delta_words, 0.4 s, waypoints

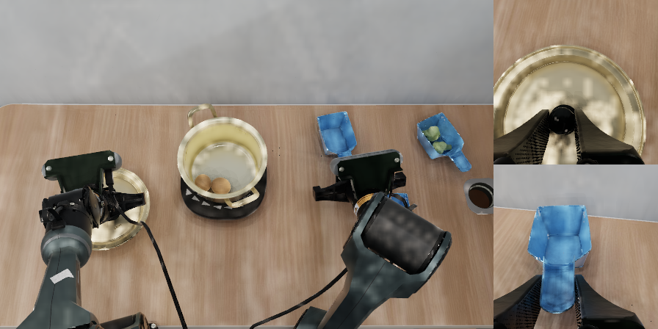R 190 939 456, -17 52 84, 98 2 19, 26. L -257 898 363, -9 88 46, 98 0 18, 22. Camera 976, 0 90 44, 100 0 0

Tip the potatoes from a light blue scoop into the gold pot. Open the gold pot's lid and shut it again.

R right 1 up 1 away 1 tipaway 0 open 15 L right 0 tipaway 0 close 22
